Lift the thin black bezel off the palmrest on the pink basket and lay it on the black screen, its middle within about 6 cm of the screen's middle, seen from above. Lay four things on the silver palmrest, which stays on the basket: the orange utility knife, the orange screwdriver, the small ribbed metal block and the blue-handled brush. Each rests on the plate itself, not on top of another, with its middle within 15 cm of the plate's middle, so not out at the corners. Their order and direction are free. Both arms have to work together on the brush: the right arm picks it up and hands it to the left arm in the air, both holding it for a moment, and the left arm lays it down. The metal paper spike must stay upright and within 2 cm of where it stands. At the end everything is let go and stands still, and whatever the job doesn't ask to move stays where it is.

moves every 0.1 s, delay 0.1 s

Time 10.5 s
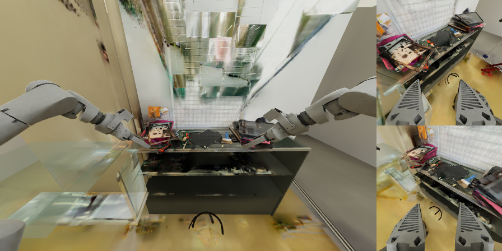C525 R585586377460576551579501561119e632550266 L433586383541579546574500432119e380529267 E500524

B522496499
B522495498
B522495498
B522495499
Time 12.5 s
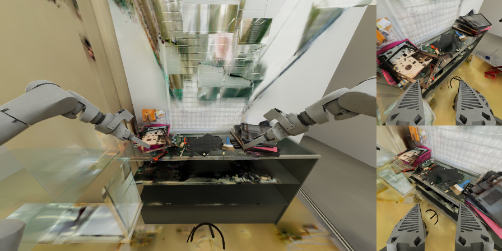C524 R586588377461576551580501560119e632552266 L433588384542579545573500432119e380531268 E500524

B523496498
B523496499
B523496499
B523495499
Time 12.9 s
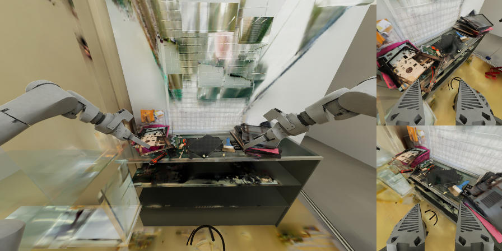C524 R586588375460576551579501561119e632552264 L434588382541579546574500432119e381531266 E500524

B522495498
B522495498
B522495498
B522496499
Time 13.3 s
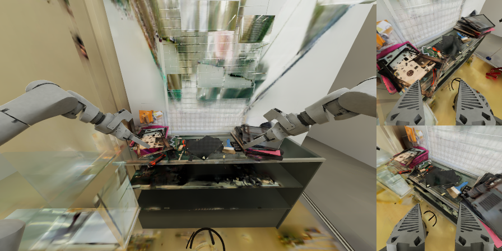C524 R585587379460576551579501561119e632551268 L432587384541579546574500433119e380530268 E500524

B522496499
B522496499
B522496499
B522496498
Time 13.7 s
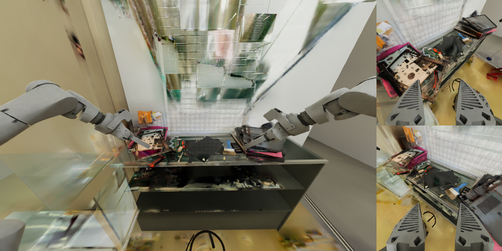C525 R585589378460576551579501561119e632553267 L432589383541579546574500433119e380532267 E500524

B523495498
B523495499
B523495499
B523495499
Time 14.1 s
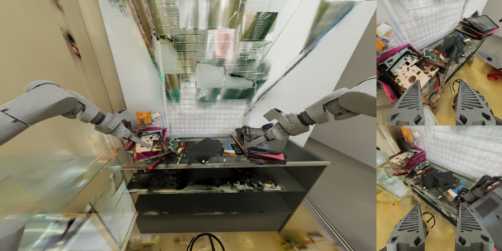C525 R586587379460576551579501561119e633552268 L434588384541579546574500433119e381530268 E500524

B522496498
B522496498
B522496498
B522496499
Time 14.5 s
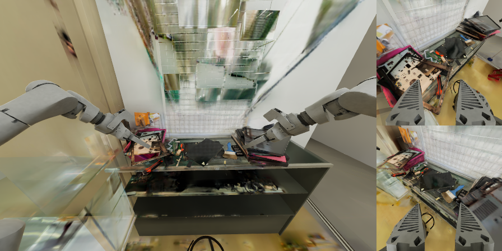C524 R585588376460576551579501561119e632552265 L433588382541579546574500432119e380530266 E500524

B522496499
B522495499
B522495498
B522495498
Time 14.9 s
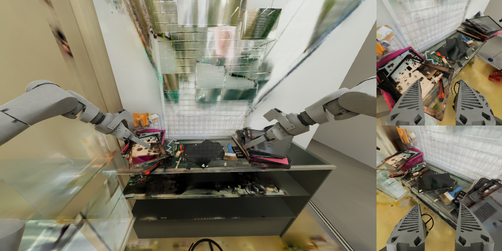C524 R588586380460576551579501561119e635550269 L435586386541579546574500432119e383528270 E500524

B523495499
B523496499
B518496499
B513497499
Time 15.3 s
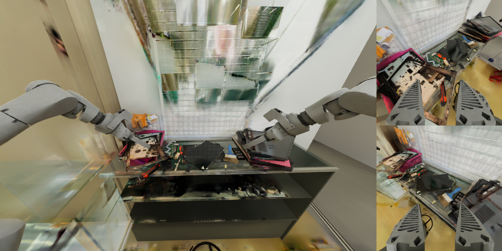C525 R583590377460576550579501561119e630554265 L430590381541579546574500433119e378532265 E500524

B508497499
hold
hold
hold
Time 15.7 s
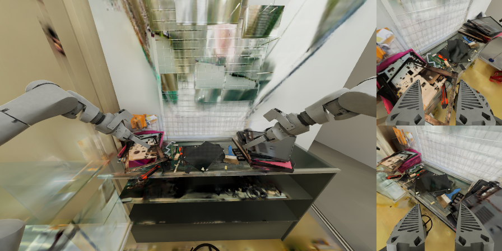C525 R586589376460576551579501561119e633553265 L434589382541579546574500432119e381532267 E500524

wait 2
L504504499499503500500e500501502
L514514494499510500500e500504503
L525522487501518501500e500507502
L529535474499523502500e500510500
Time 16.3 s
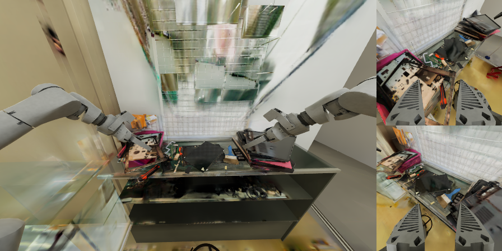C525 R589589379460576550579501561119e636553269 L441593382546579540565501424119e384533269 E500524

L525540466497523503500e500509501
L516530472497517503500e500506501
L506514486499508502500e500503500
L501503497
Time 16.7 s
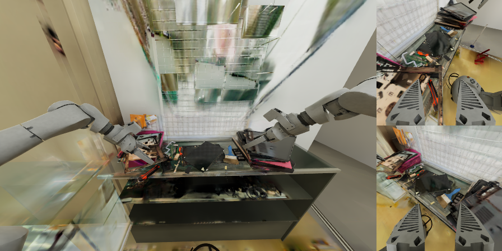C525 R589589379460576550579501561119e636553269 L449604372551582526546500411119e384535269 E500524

hold
hold
hold
L501507501500500500460
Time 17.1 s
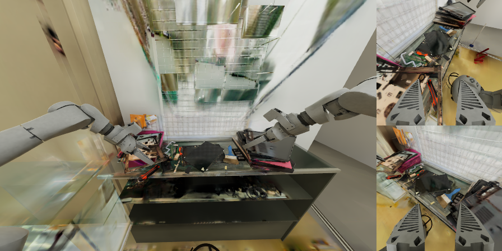C525 R589589379460576550579501561119e636553269 L448604372551582526546500411119e384536269 E500524

L503512501500500500460
L503509501500500500460
L503510500500500500470
L503513501500500500479
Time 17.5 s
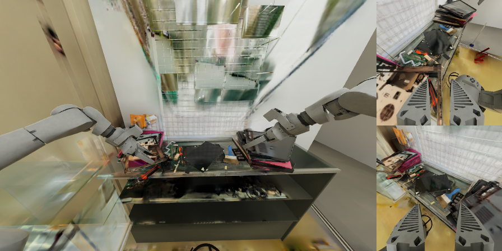C525 R589589379460576550579501561119e636553269 L449608372550582526546500411050e385537269 E500524

L503510500
L502510500
L501513501
L501510501e500511500
